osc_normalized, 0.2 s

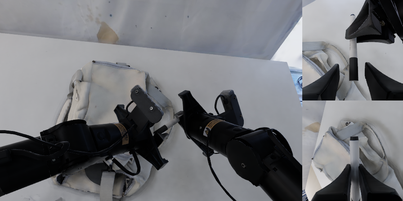R 315 -77 211, 56 43 -71, -51 -49 -71, 12. L 266 -18 221, 51 -50 -70, -70 -71 0, 39. Camera 83 -32 640, 53 8 -84, 15 -99 0

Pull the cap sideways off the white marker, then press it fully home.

[0.035, -0.035, -0.055, -0.048, 0.003, 0.064, 1.00, -0.011, 0.103, 0.071, 0.013, 0.003, 0.002, 0.20]
